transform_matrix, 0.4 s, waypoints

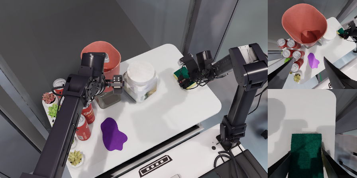R 348 -352 16, 54 8 -84, 14 -99 -1, 69. L 326 67 293, 49 -29 -82, -49 -87 2, 87. Camera -153 191 1035, 47 -25 -85, -47 -88 0
right matrix: 0.829 0.140 0.542 0.348 0.112 -0.990 0.085 -0.352 0.549 -0.009 -0.836 0.016; gripper: 0.069
left matrix: 0.723 -0.486 0.492 0.326 -0.391 -0.874 -0.289 0.067 0.570 0.016 -0.821 0.293; gripper: 0.087

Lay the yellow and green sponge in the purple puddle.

right matrix: 0.818 0.180 0.546 0.340 0.146 -0.984 0.106 -0.340 0.556 -0.007 -0.831 0.028; gripper: 0.028
left matrix: 0.721 -0.469 0.510 0.330 -0.383 -0.883 -0.270 0.073 0.577 -0.001 -0.817 0.295; gripper: 0.088
